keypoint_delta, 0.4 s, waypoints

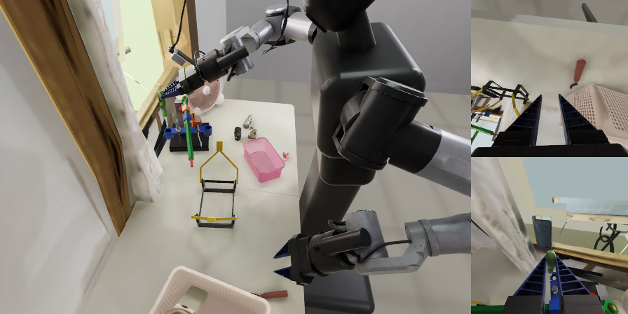R -241 506 791, -91 38 -18, -17 5 98, 19. L 127 747 314, -51 84 18, -4 19 -98, 36. Camera 828, 1 71 70, 100 -1 0

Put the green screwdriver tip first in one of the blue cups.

R500500500497500518503499480 L510497482508502469501511480
